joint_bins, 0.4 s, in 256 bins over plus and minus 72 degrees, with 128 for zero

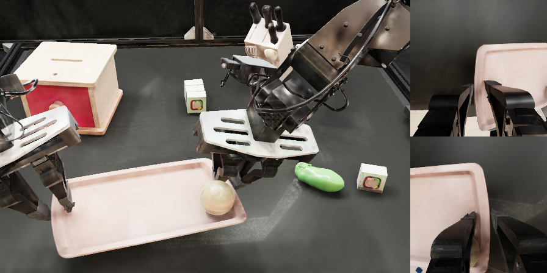R joints 31 21 5 -31 57 127, -168 -17 83, 26 37 -89, 22 -92 -32, 18. L joints -49 1 30 24 55 -167, -217 189 96, 10 -33 -94, 25 -91 34, 15. Camera -596 29 481, 80 -4 -60, -5 -100 0

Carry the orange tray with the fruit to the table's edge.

128 128 128 128 128 128 0 128 128 128 128 128 128 0
